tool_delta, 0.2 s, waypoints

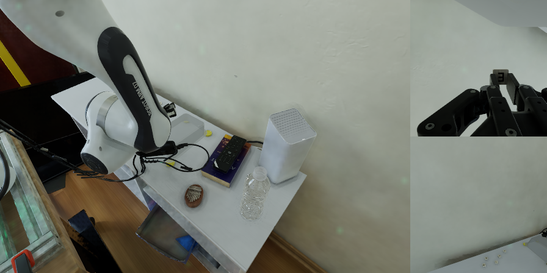R -138 428 590, 34 23 91, -90 37 24, 18. Camera 577, -2 70 71, 100 3 0

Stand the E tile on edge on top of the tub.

R522512493532508541482
